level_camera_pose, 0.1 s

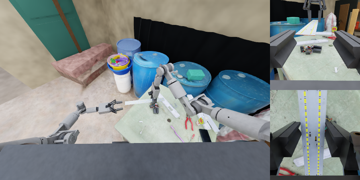R 165 709 461, 1 100 1, -11 -1 99, 38. L -127 717 407, 98 0 18, 18 0 -98, 57. Base. Camera 937, 0 77 64, 100 1 0
R541677365501600501489499599038 L468679352598500518518500402057 B500500500

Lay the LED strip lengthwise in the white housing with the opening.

R548680365501600501502499600031 L468679352598500517517500402058
